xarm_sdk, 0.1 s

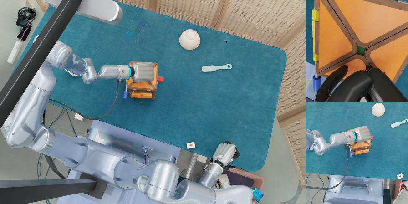R 218 -496 72, 4 -34 -94, 99 11 1, 101, tips -30 65 141, -39 152 147, -39 76 93, -50 75 74, -64 75 60. L 399 0 171, -14 5 -99, 47 -87 -11, 28, tips 11 94 121, 34 114 148, 30 72 85, 43 78 70, 57 75 56. Camera 7 -193 1224, 28 10 -95, 34 -94 0
right.set_servo_cartesian([218.0, -495.9, 71.8, 179.6, 20.1, 96.2])
right.set_gripper_position(808)
right.move_thumb(-29.5, 65.5, 141.4)
right.move_index(-39.0, 151.8, 147.2)
right.move_middle(-39.1, 75.8, 92.6)
right.move_ring(-50.4, 75.3, 73.7)
right.move_little(-64.1, 74.9, 59.6)
left.set_servo_cartesian([399.0, -0.2, 170.8, -173.5, 5.6, 29.2])
left.set_gripper_position(224)
left.move_thumb(11.1, 94.0, 121.0)
left.move_index(33.9, 114.5, 148.3)
left.move_middle(29.7, 71.6, 85.2)
left.move_ring(42.6, 78.5, 69.8)
left.move_little(56.5, 74.9, 56.3)

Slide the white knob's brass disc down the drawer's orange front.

right.set_servo_cartesian([217.6, -501.7, 66.0, 179.6, 20.1, 94.7])
right.set_gripper_position(850)
right.move_thumb(-29.5, 65.7, 141.2)
right.move_index(-39.1, 151.5, 147.2)
left.set_servo_cartesian([399.3, -0.1, 170.9, -173.5, 5.5, 29.2])
left.set_gripper_position(259)
left.move_thumb(10.9, 94.4, 120.2)
left.move_index(33.9, 113.6, 148.1)
left.move_ring(42.5, 78.5, 69.7)
